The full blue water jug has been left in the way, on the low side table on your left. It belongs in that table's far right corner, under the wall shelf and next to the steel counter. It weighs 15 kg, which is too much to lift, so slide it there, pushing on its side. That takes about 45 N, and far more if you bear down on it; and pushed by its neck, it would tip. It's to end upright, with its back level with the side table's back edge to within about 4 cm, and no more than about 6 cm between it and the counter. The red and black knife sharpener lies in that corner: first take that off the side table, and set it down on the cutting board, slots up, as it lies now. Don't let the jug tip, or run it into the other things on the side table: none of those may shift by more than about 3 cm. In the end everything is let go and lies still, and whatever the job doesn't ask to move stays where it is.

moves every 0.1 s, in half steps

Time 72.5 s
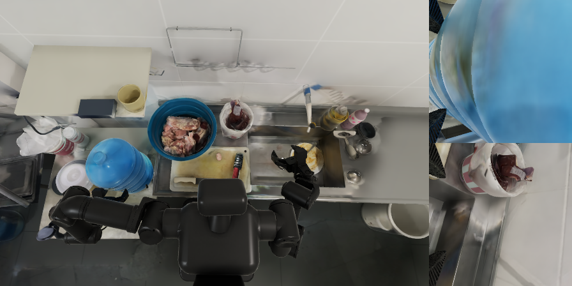C573 R585786336478558578596499528095e575777218 L362826287503574568600499497096e372705254

L500460654528502502500e502492511
L500500500500500500500
L500500500500500500500
L503504515
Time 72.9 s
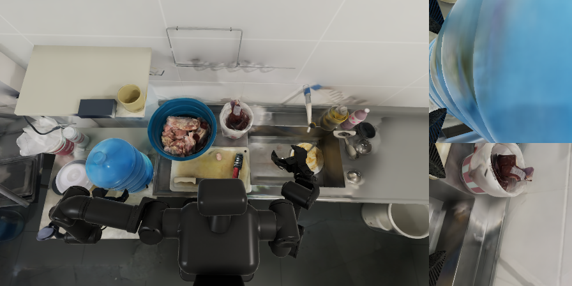C573 R585786336478558578596499528095e575777218 L362827287503574567600499496095e372704254

L499506496
L501502496
L501502496
L500498502e502498502
L496486516504500501500e503492507
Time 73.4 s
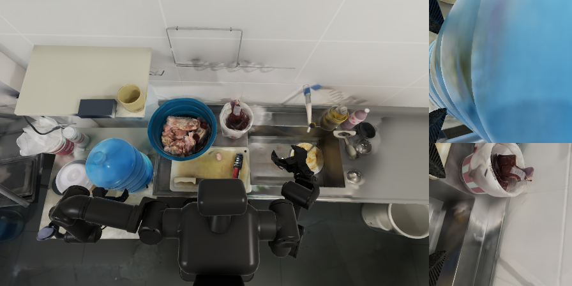C573 R585786336478558578596499528095e575777218 L362827288503575566600499496095e372704255

L497480524e502492509
L497484520e501494506
L497488520
L497490520
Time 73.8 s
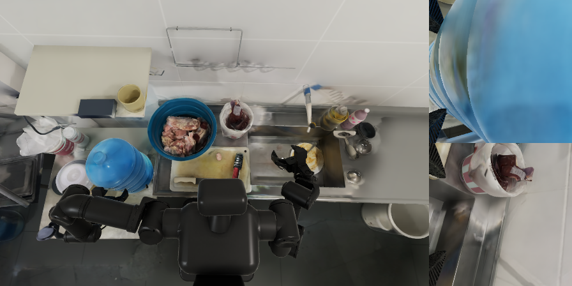C573 R585786336478558578596499528095e575777218 L362826288503575566600499496096e372703255

L497490520
L497490520
L497490520
L497490520
L497490520
L497490520
L497490520
L497490520
L497490520
L497490520
L497490520
L500484555512500501500e500500500
L501470623526500502500e500502500
L502458654533500501500e500502502
L503456677536500502500e500502502
